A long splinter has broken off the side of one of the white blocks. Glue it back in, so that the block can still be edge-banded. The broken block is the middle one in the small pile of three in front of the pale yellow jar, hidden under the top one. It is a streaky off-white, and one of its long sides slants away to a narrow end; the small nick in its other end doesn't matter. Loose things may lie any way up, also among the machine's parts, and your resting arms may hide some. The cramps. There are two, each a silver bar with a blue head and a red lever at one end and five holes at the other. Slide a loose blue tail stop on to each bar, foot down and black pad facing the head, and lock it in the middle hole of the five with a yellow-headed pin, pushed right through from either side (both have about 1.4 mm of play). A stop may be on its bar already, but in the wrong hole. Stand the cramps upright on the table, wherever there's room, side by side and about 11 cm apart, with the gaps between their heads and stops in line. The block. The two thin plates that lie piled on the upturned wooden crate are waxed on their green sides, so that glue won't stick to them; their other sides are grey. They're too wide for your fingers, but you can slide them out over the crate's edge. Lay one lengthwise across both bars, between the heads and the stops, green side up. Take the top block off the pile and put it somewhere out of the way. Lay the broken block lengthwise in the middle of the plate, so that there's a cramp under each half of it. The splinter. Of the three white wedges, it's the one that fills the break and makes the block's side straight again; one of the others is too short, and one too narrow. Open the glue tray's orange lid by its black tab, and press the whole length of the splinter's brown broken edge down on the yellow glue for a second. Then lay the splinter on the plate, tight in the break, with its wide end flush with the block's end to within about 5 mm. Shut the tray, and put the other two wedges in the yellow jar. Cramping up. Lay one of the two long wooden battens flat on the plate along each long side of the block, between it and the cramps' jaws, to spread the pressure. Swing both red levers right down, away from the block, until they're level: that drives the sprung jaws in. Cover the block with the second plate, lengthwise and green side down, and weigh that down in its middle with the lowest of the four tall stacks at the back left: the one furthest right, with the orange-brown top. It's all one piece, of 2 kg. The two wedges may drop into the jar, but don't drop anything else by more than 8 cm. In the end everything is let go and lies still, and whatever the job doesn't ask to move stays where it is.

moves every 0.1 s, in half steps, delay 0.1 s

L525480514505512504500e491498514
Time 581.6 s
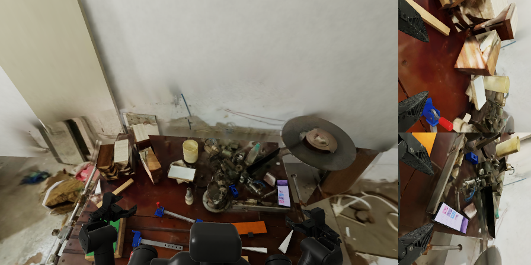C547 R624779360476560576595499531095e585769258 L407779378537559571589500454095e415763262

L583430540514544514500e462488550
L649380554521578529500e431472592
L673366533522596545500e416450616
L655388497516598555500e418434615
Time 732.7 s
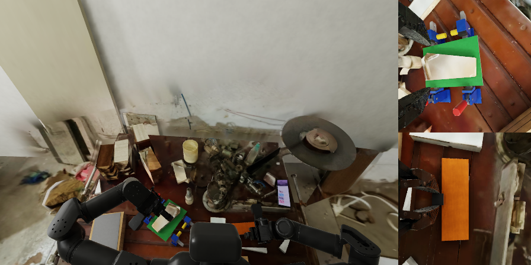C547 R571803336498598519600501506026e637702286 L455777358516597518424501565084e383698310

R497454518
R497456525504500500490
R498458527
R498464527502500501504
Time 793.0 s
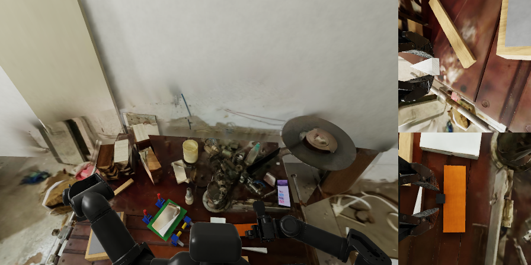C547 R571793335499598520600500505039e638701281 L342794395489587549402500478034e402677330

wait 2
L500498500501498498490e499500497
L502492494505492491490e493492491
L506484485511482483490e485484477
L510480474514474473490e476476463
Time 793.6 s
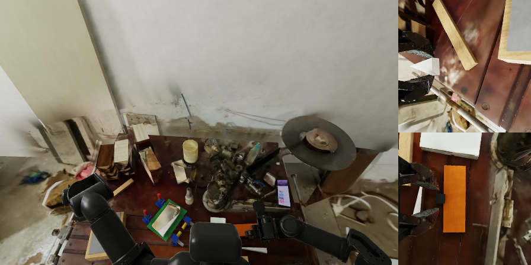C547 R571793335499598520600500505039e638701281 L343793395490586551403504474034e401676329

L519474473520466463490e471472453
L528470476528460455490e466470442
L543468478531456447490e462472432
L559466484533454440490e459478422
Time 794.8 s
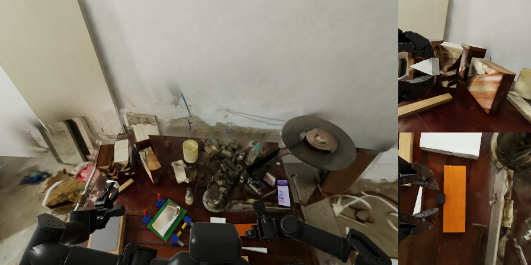C547 R571793335499598520600500505039e638701281 L384766397503525597530592475034e381675290

L615410535532478422490e482554468
L606412529526484426490e486554480
L602416524521490433490e490550488
L590424517516492440490e493544495
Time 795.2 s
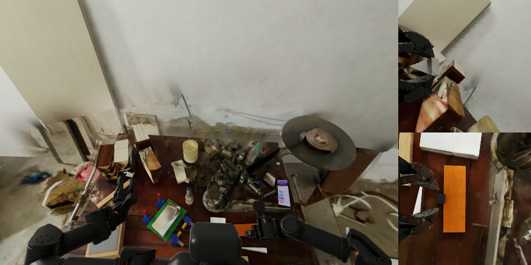C547 R571793335499598520600500505039e638701281 L405749403495507600576565499034e377686284

L581434511513496449490e495538502
L567446508509498460490e498530506
L550460504506500472490e498522506
L532474501504500482490e499514504
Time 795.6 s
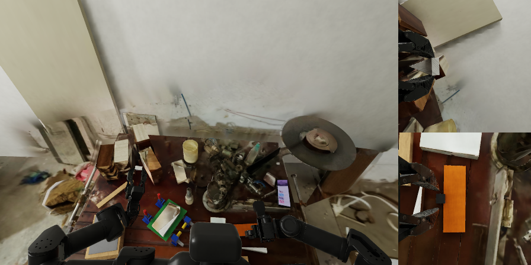C547 R571793335499598520600500505039e638701281 L419738405493501600593537506034e376692284

L513490500501500492490e499506502
L504498500
hold
hold
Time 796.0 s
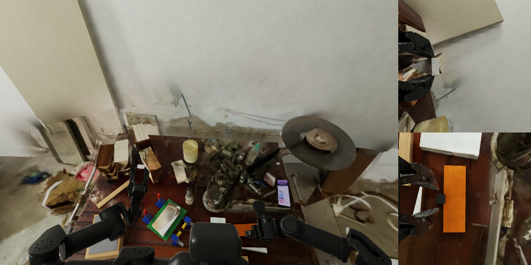C547 R571793335499598520600500505039e638701281 L422736405493501600594532506034e376694285

hold
L503498508502502501490e500506504
L514498525502506505490e500518513
L526496550503510508490e502534524
L538490574507516511490e505550538
L545484596508518514490e511560551
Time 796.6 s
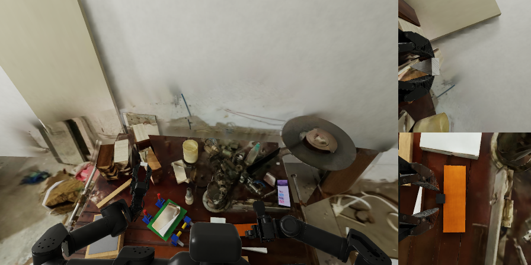C547 R571793335499598520600500505039e638701281 L426736412500500600593536501034e377699288

L545482613506516517490e518568565
L548480627503516516490e529572575
L545478637500512513490e541574584
L539480641495508509490e553570593
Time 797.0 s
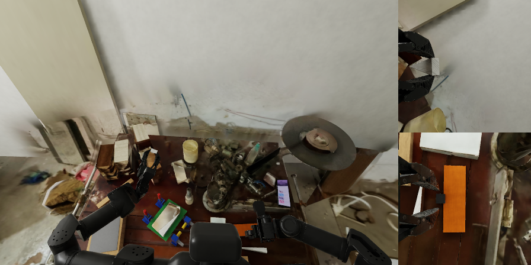C547 R571793335499598520600500505039e638701281 L436735434513500599587548489034e381712301

L539480641490508505490e566562598
L540484633483506500490e578552600
L545494619475506493490e589540600
L558504601469508486490e596526596
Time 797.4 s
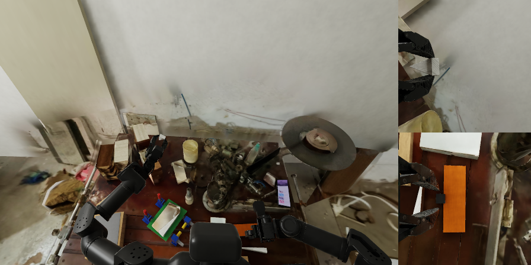C547 R571793335499598520600500505039e638701281 L446736461520513597584549476034e395724320

L571514578465508480490e601514589
L589524553462512477490e603504579
L605528529462514475490e599494567
L608528509462516475490e592488556
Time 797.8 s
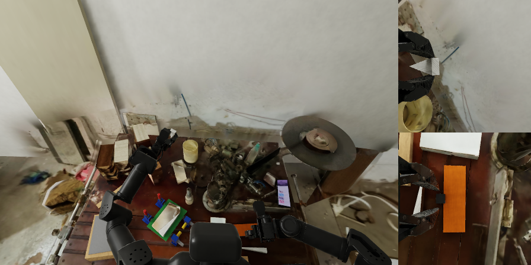C547 R571793335499598520600500505039e638701281 L462742474531535588586529458034e414727337

L609524494466516477490e584484544
L596516485471514481490e569484532
L577512482478512485490e551486524
L547504490487506489490e531490514
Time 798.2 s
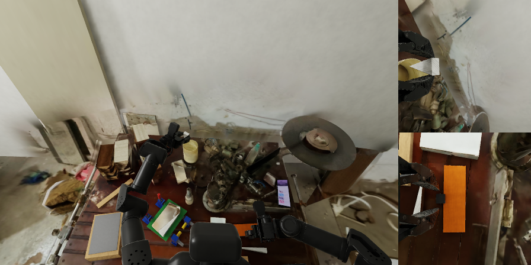C547 R571793335499598520600500505039e638701281 L483748472547549574583505444034e429724345

L516500497493502495490e513496505
hold
hold
hold
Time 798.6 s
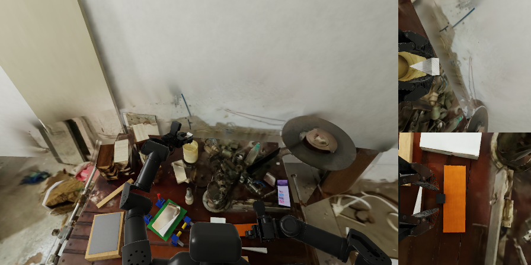C547 R571793335499598520600500505039e638701281 L486749471549551571582501442034e432723346

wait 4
L503516497
L506532496
L506546496
L503548497
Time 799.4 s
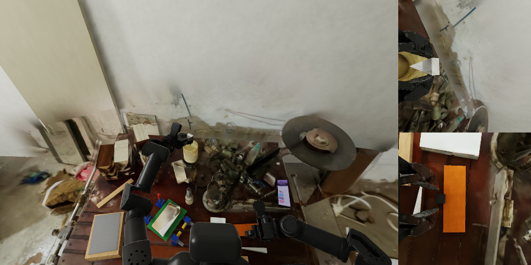C547 R571793335499598520600500505039e638701281 L487752471550550571582500442034e433725346

L501550498
L500554496
L501536496
L501518496
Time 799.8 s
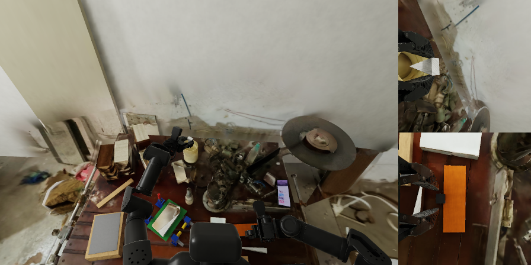C547 R571793335499598520600500505039e638701281 L487760471550550571582500443034e433728345

L503504499502500501524
L503504499502500501524
L501504498500500500521
L498502499500500500510
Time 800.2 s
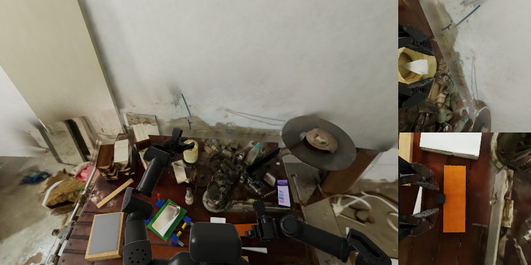C547 R571793335499598520600500505039e638701281 L487761470549550571582500443051e433729344

hold
hold
hold
hold
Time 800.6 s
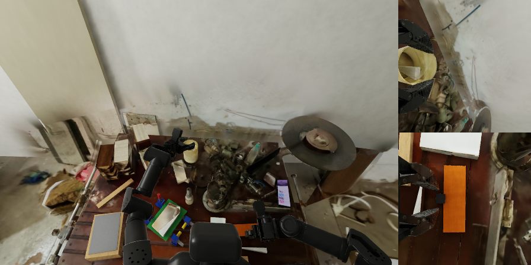C547 R571793335499598520600500505039e638701281 L487761470549550571582500443057e433729344

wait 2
L499478497
L498458495
L484438481
L472432466
L477460476
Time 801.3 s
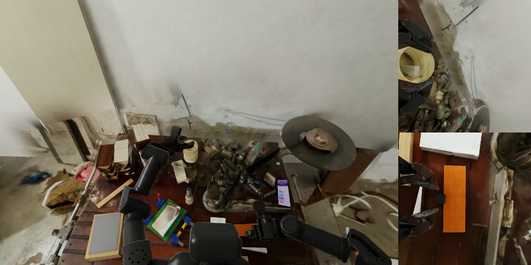C547 R571793335499598520600500505039e638701281 L485753467550551571582500442057e430728344

L493488491
L501506496
hold
hold
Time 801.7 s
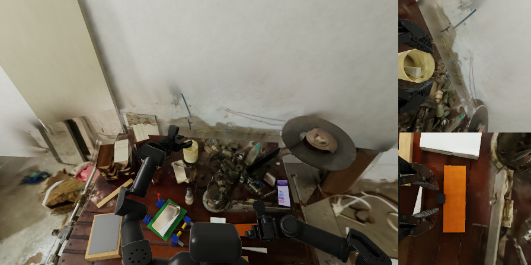C547 R571793335499598520600500505039e638700280 L483750465550550571582501443057e427728342

hold
R500460500
R500420500
R503438510
R502478511
hold
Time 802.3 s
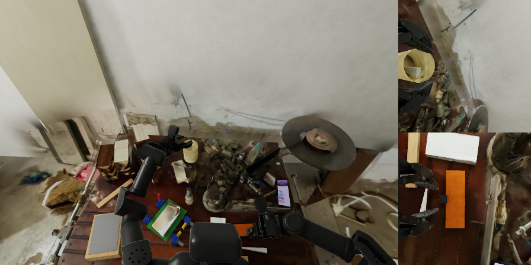C547 R571783335498598519600501505039e639699278 L483750465550550571582501443057e427728342

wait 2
R505502504501500503500e500500494
R519510512505500504500e502500477
R543520521506500507500e503500458
R571528516504502506500e502496443
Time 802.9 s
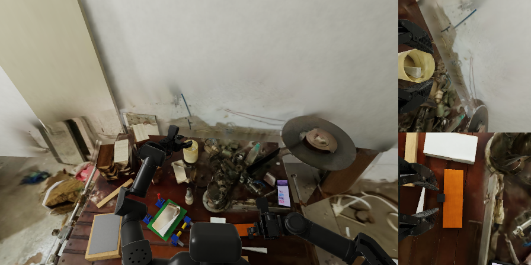C547 R573784336496597522600503507039e639698275 L483750465550550571582500443057e427728342

R599532505e502488432
R616534486499504497500e498478431
R622534467494504493500e496470437
R607528455490504492500e495472451
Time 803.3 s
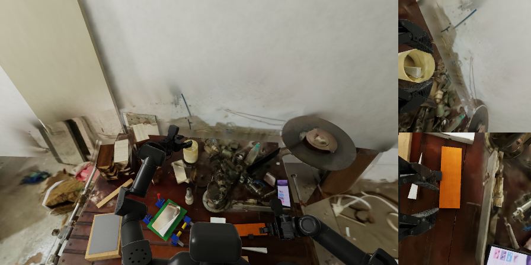C547 R591790337495597524600504508039e639696264 L483750465549550571582500443057e427728342

R573518466491502495500e495480468
R532508482e499490487
R508502495
hold
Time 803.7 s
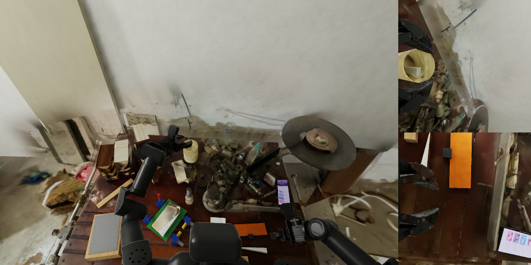C547 R603792332498598521600501507039e639693258 L483750465549550571582500443057e427728342

hold
hold
L510498495502502501500e500500500
L536492484505508504500e501504498
L574484464511518506500e500508496
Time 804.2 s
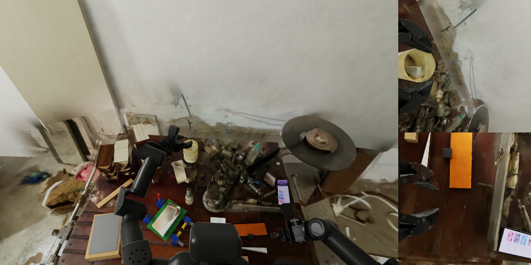C547 R603793332498598520600501507039e639693258 L485750464550550571581501442057e426729342

L612482440514528509500e498512493
L641488410517536511500e497516490
L666494379517542511500e496520488
L677506342515548510500e494522487
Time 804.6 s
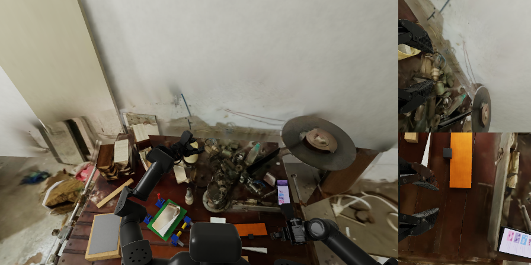C547 R603793332498598520600501506039e639693258 L508747450561547564568512427057e426731341

L680514307514554508500e493522485
L668524277513556505500e492524482
L649530253509558504500e492524482
L626530240504556501500e494522483
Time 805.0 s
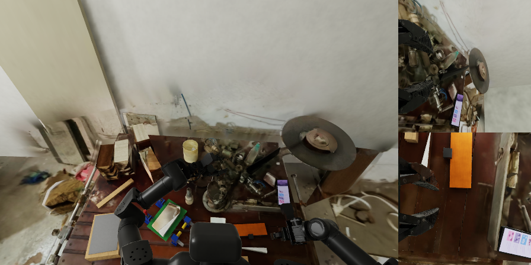C547 R603793332498598520600501506039e639693258 L542750411578545543536523410057e425735338

L596524246501552498500e493520485
L568516263500546496500e493518485
L542510298500538496500e492514486
L525504343497530497500e495510490
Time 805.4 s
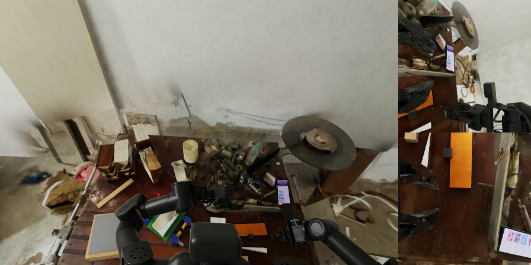C547 R603793332498598520600501506039e639693258 L560755362589544514504523403057e423739335

L510500405498518499500e498506495
L504498461501508498500e499502497
L502498490
hold
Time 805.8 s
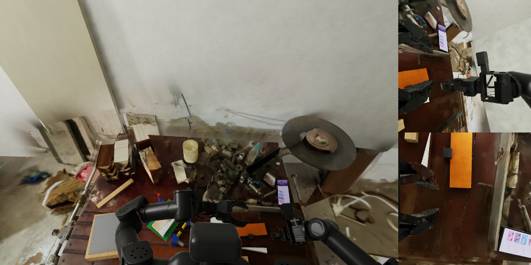C547 R603793332498598520600501506039e639693258 L562755346590543504493522403057e423741334

hold
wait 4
L503552482490502505500e500518487
L501670430468510511500e499556452
L487768358450520520500e496582419
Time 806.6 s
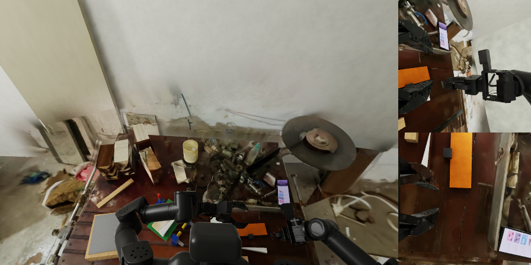C547 R603793332498598520600501506039e639693258 L563762343590544500491518402057e422743331

L483692387464514516500e497556441
L481620409476510512500e498534459
L493548461490506503500e501516481
L495532474492502503500
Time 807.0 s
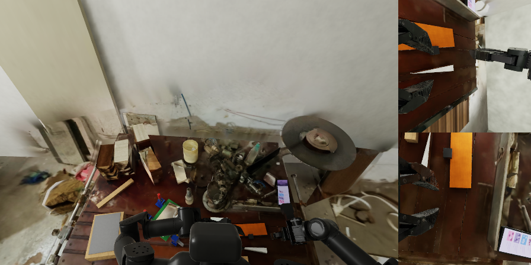C547 R603793332498598520600501506039e639693258 L560795323585550481481495402057e422753322

hold
hold
hold
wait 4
L515520499500500500467
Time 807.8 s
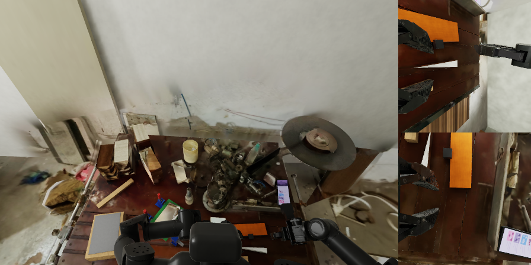C547 R603793332498598520600501506039e639693258 L560797322584550480481494402057e423754320

L529540496500502500467
L528542487500502500474
L521532489500502500490
L516522491
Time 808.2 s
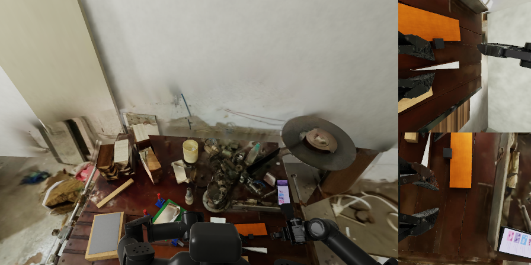C547 R603793332498598520600501506039e639693258 L564803321584550480480494402027e427756320

L511518493
L505512493499500502474
L502506494499500502474
L501500496500500500482
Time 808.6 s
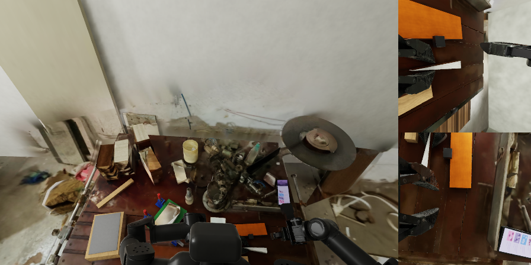C547 R603793332498598520600501506039e639693258 L566806321584550480480494402013e429757320

L501500496500502500492
L499500497500502500492
L499498497500500500492
L500498500
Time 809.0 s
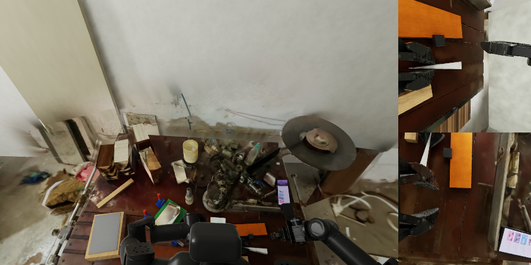C547 R603793332498598520600501506039e639693258 L566806320584550480480494402008e429757320

hold
L498488499
L498474499
L500440504
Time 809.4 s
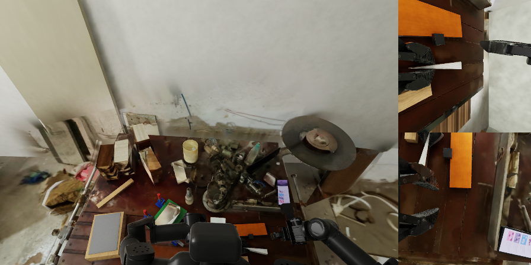C547 R603793332498598520600501506039e639693258 L566805320584551479480493402008e429757320

L502416507
L503438508
L503474508
hold
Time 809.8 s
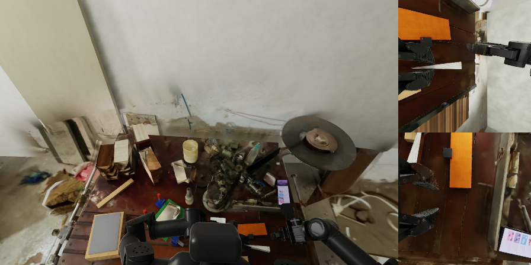C547 R603793332498598520600501506039e639693258 L566794320584550480480494402008e429755323

hold
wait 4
L500494500501504498492e498494506
L499480497503512497492e498480523
L495468496508520497492e495460543
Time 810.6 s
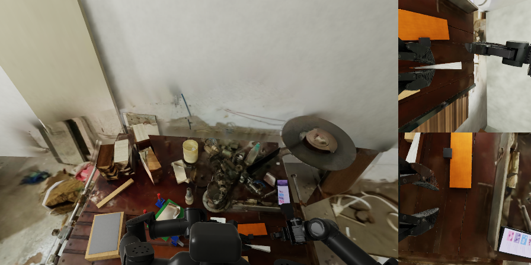C547 R603793332498598520600501506039e639693258 L567792320584549478478494403008e429753324

L488458498512528496492e493440557
L478452500514534497492e490420567
L466450504515536499492e489404569
L456450509517536500492e487394563
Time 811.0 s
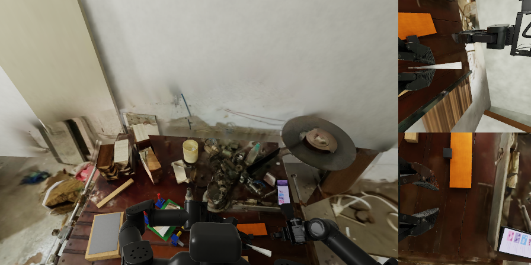C547 R603793332498598520600501506039e639693258 L564782317580548463457502410008e428742335

L449452515516534502492e487392553
L447460521515528506492e487396540
L451464522515522506492e489408530
L461472519511518504492e491428518
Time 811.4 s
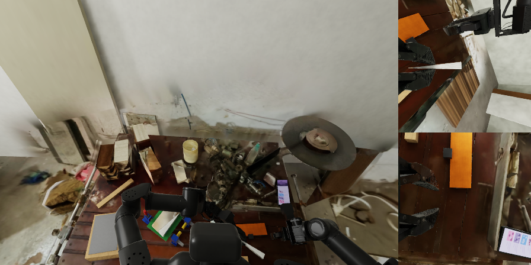C547 R603793332498598520600501506039e639693258 L555772318569553451438509422008e425722344

L474484514507510505492e495456509
L488498510e499482504
L495502502
L496504499
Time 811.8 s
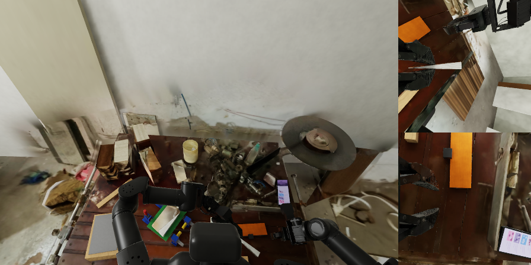C547 R603793332498598520600501506039e639693258 L550769321565556449433511427008e424714346

hold
hold
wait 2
L504498512505502498492e503496503
L515492546521506495492e514476509
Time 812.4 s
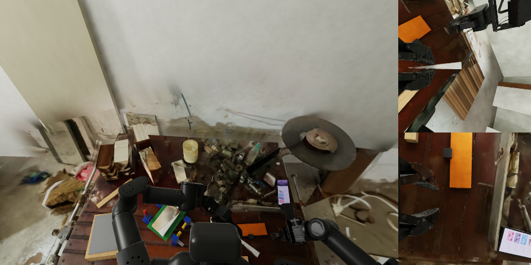C547 R603793332498598520600501506039e639693258 L550769321565557449433511427008e425713347

L528480590542512490492e527448519
L534464626562518489492e540420524
L532450653576524490492e548398520
L524434667589532497492e555380512
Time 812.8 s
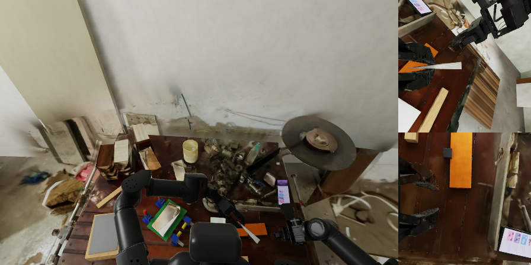C547 R603793332498598520600501506039e639693258 L555765340564567463427538443008e430702349

L511420675596536506492e559370501
L496406676596536517492e559366486
L478396671593532525492e555372474
L466388658585528530492e549384465
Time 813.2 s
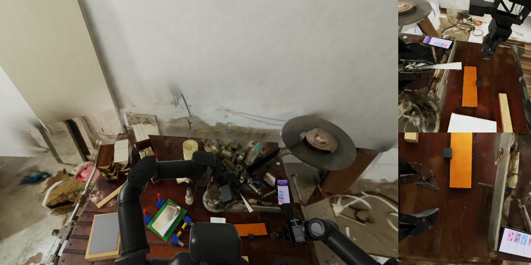C547 R603793332498598520600501506039e639693258 L556749374553585498415553498008e441678349

L460390635572520531492e543402461
L463404604556514528492e534426466
L474436563534508517492e520456475
L490472526512502507492e508482490
